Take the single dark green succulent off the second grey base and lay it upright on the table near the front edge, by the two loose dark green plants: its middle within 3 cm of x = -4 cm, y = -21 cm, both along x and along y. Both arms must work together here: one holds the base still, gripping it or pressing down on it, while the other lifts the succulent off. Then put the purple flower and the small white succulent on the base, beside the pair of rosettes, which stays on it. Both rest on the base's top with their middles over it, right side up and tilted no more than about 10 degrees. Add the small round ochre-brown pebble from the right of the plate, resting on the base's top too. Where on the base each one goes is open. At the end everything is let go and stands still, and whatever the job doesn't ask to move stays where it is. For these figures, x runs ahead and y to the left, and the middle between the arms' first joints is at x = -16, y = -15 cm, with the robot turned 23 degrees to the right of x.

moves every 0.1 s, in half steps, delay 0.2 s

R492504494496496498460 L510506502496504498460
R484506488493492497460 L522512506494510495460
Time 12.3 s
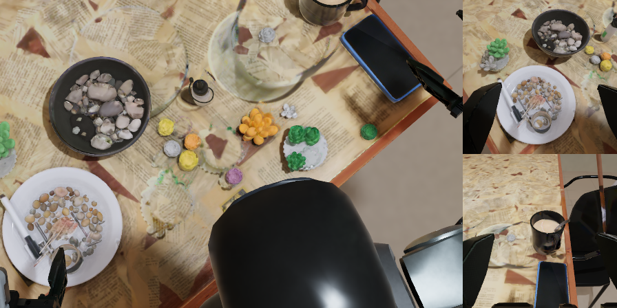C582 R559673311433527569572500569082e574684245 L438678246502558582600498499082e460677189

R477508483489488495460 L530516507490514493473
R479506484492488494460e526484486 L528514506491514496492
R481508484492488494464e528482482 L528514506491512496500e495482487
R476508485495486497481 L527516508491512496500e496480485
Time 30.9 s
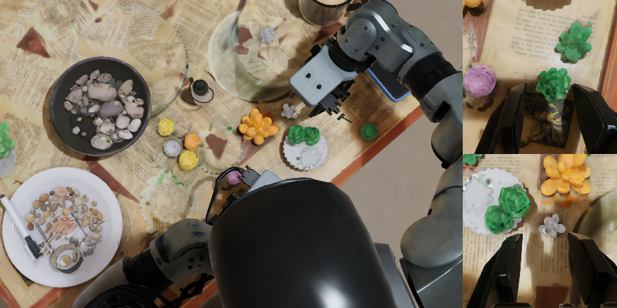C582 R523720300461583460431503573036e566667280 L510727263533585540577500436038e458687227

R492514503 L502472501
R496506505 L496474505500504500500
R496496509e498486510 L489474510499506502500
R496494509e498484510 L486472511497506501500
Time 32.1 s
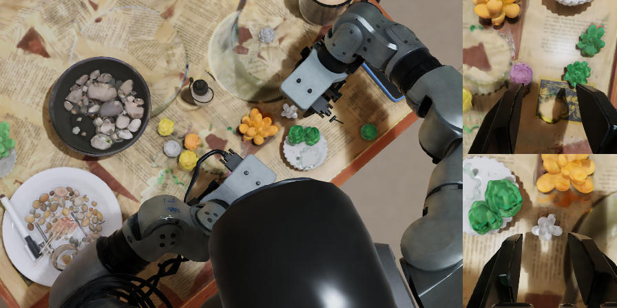C582 R522723300464585461429502570036e562666282 L503719266533587536573501432044e452681232

Re499488506 L485496513
Re499488506 L489498515499502502493
R502502496 L489500515499500502493
R502504496 L489502515
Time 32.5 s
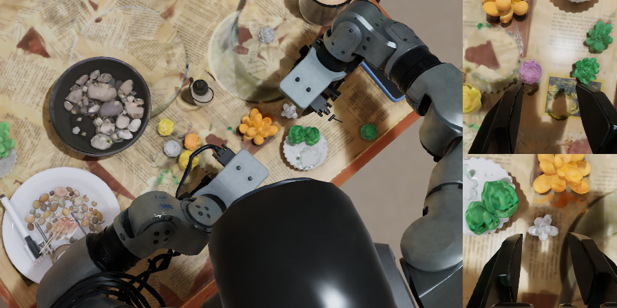C582 R522723301464585462428501570036e562665282 L501719267534588534572499431042e450679233

L490502513502500501500
L487502514
L489500515502500501500
L491500514e491486509
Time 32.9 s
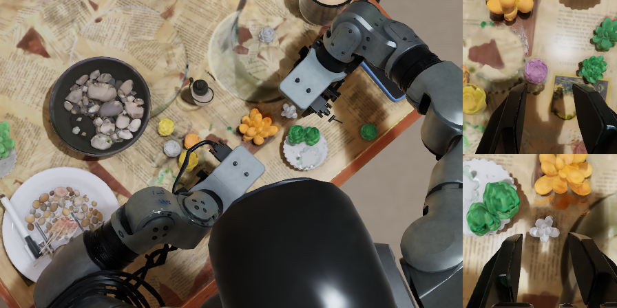C582 R522723300464585461428502570036e562665283 L499720268533588533571499430038e449678234

L492502512501500503500
L494502508
L499502506
L500502509
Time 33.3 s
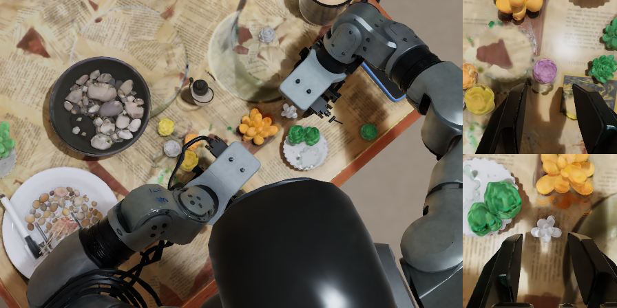C582 R522723300464585461428502570036e562665283 L498721269532589532571500430038e448676234

L502504510
L502504510
Re497490505 L502504510
Re497488505 L502504510
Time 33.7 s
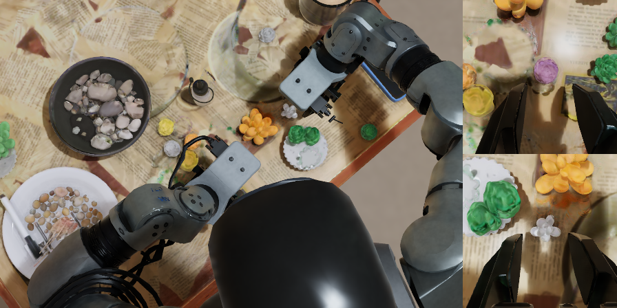C582 R522723300464585461428502570036e562664283 L498722270532589532571500430038e448676235

L503504508
R502502496 L503502508
L501500507
L502498505
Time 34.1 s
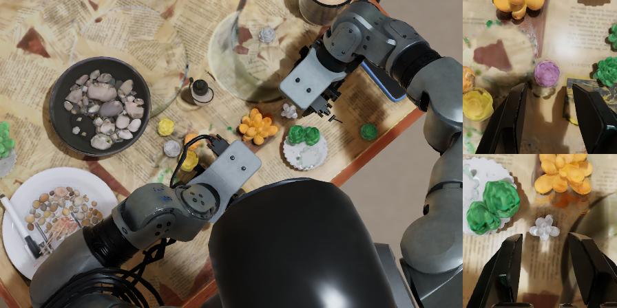C582 R522723300465585461428502570036e562663283 L498723270532589533571500430038e449677235

L502498505
L500498504
L500498504
L500498504
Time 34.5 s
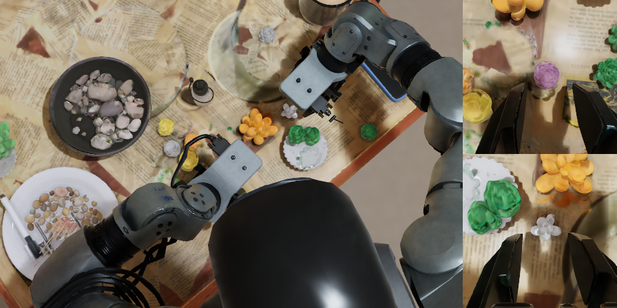C582 R522723300465585461428502570036e562663283 L498723270532589533571500430038e449677235

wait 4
R498508499
R496516498
R497520497
R500520496
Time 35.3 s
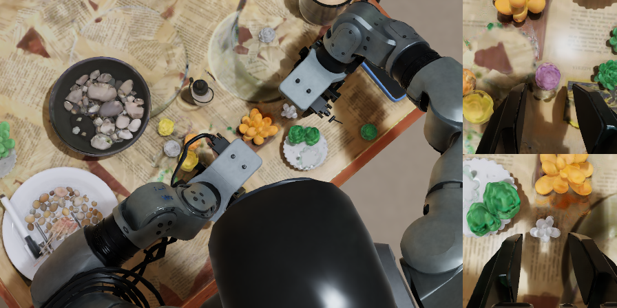C582 R521724300464585461428501569036e561663283 L498723271532589533571500430038e449677235

R501518494
R502518492
R503518493
R503516493
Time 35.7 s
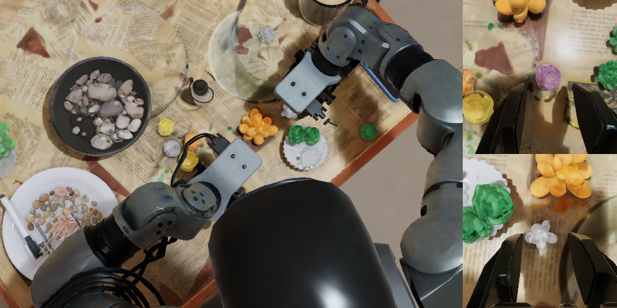C582 R520726300463585462428500570036e560665283 L498723271532589533571500430038e449677235

R503512493499500497474
R504510495499498497474
R504508495499498497484
R507510494497500497489
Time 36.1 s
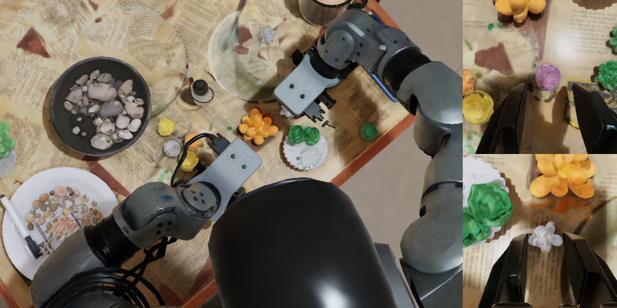C582 R519726299463585462428500569022e559665283 L498723271532589533571500430038e449677235

R508512493497502497491
R508512493498502495491
R508512493498502495491
R522486495497510497490
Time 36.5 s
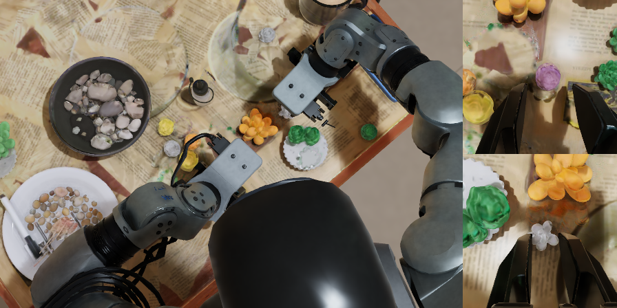C582 R519726299463585462427499569020e559665283 L498723271532589533571500430038e449677235

R533460495497518497490
R528454493496530498492
R501456494497536505500
R494466495497542505500
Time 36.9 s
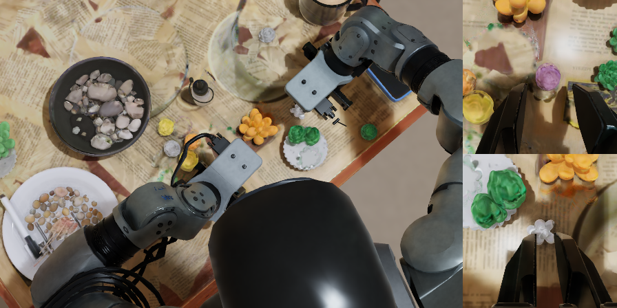C582 R526722300462586466435502576010e567661282 L498723271532589533571500430038e449677235

R495470496498544504500
R500500500500500500500
R500500500500500500500
R505500504
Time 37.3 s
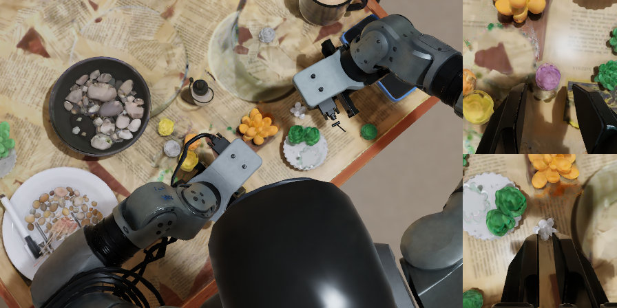C582 R526718299455585473452502588010e575657280 L498723271532589533571500430038e449677235

R509494504501508498500
R493496501
R497498503
R497498503
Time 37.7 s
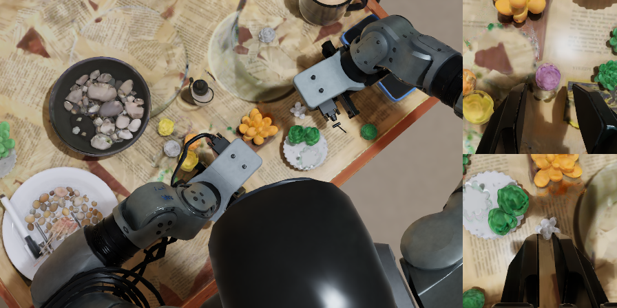C582 R526718299456586473451503587010e575657280 L498723271532589533571500430038e449677235

R497498503503490499527
R495502502506480496527
R497504503510466492515
R499508502512460488500
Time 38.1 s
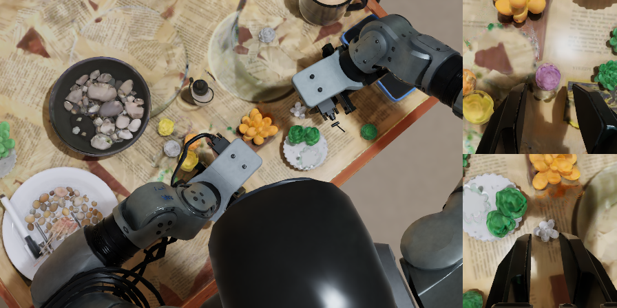C582 R525718300456586473450502586028e574657280 L498723271532589533571500430038e449677235

R501508503513458486500
R503508503513458486500
R503506503512456488500
R503506503511456490500
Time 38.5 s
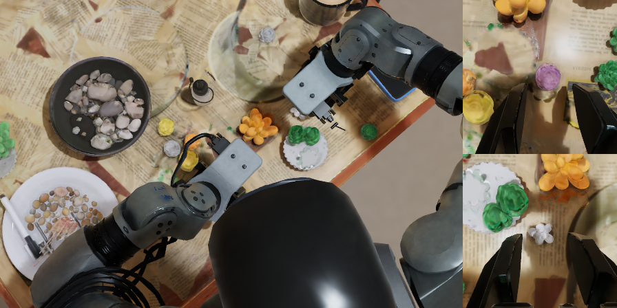C582 R524719300468590470431500573036e569658283 L498723271532589533571500430038e449677235

R505506503511456490500
R504506502513456491500
R503506503513454491500
R503506503513454491500
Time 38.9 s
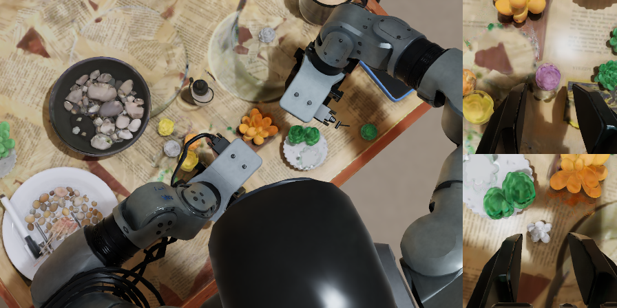C582 R523720300482593470413499550036e564658285 L498723271532589533571500430038e449677235

R503508503512456492500
R505508504512460492500
R504510502510470493500
R502512501509480495500
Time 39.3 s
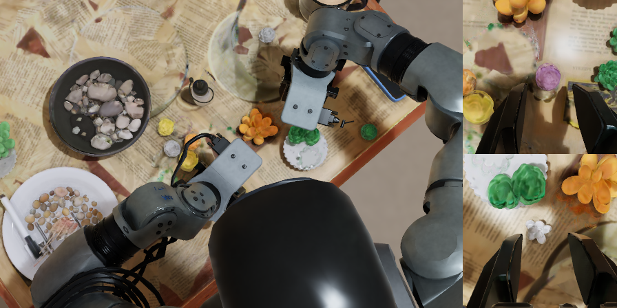C582 R523721300492596472404500528036e560658286 L498723271532589533571500430038e449677235

R502510501505488498500
R501506503503494499500
hold
hold
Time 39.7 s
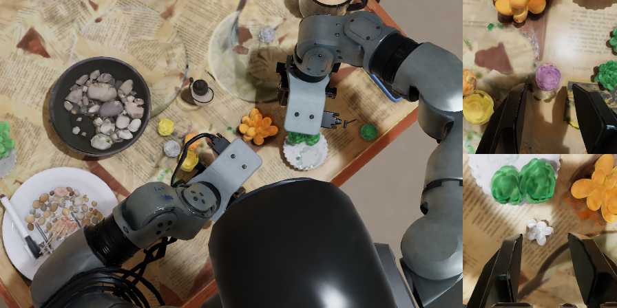C582 R523722299496597475401500517036e558658286 L498723271532589533571500430038e449677235

hold
hold
hold
hold
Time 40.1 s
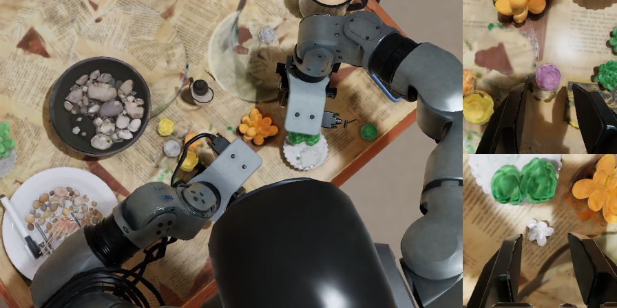C582 R523723299496597475401500517036e558659286 L498723271532589533571500430038e449677235

R502508501
R503516499
R503518497
R506520496
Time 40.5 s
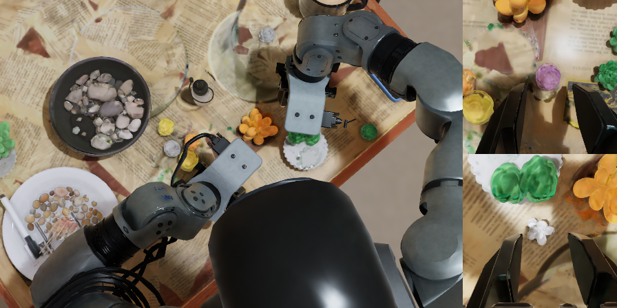C582 R523723300496597475401500516036e557659286 L498723271532589533571500430038e449677235

R506518496
R506516496
R507516494
R507516494
